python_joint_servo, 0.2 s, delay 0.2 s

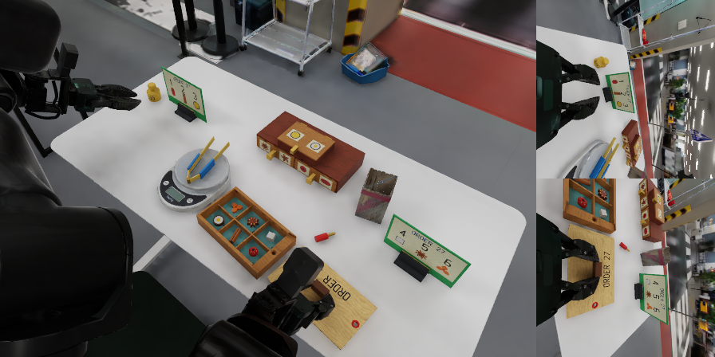R joints 43 -30 -12 -134 -45 36 -23, 335 -336 40, 74 -7 -67, -10 -99 -1, 36. L joints 34 49 17 -113 44 16 -11, 445 382 106, 84 -28 -47, -31 -95 0, 31. Camera 5 -475 805, 50 41 -76, 64 -77 0
right.servo_j([0.743, -0.521, -0.202, -2.337, -0.785, 0.620, -0.407])
right.gripper.move(0.036)
left.servo_j([0.600, 0.863, 0.298, -1.975, 0.773, 0.274, -0.196])
left.gripper.move(0.031)

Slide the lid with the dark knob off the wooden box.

right.servo_j([0.716, -0.520, -0.156, -2.243, -0.733, 0.558, -0.370])
right.gripper.move(0.026)
left.gripper.move(0.030)
